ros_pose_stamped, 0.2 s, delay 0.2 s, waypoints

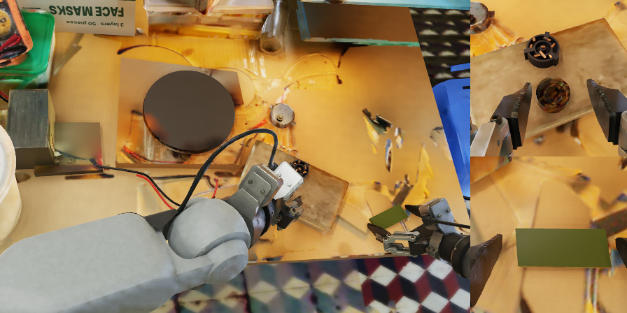R 410 -279 8, 60 25 -76, 38 -92 0, 91. L 446 -70 64, 43 -57 -70, -74 -67 8, 45. Camera 169 195 847, 39 -21 -90, -9 -98 18
right_pose: {position: {x: 0.4099, y: -0.2792, z: 0.0076}, orientation: {x: -0.921, y: -0.182, z: -0.338, w: 0.068}}
right_gripper: {position: 0.0910}
left_pose: {position: {x: 0.4459, y: -0.0701, z: 0.0645}, orientation: {x: 0.848, y: -0.361, z: 0.336, w: 0.193}}
left_gripper: {position: 0.0450}

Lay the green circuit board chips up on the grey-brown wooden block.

right_pose: {position: {x: 0.4095, y: -0.2814, z: 0.0066}, orientation: {x: -0.921, y: -0.183, z: -0.337, w: 0.065}}
right_gripper: {position: 0.0491}
left_pose: {position: {x: 0.4451, y: -0.0651, z: 0.0799}, orientation: {x: 0.857, y: -0.310, z: 0.322, w: 0.257}}
left_gripper: {position: 0.0451}
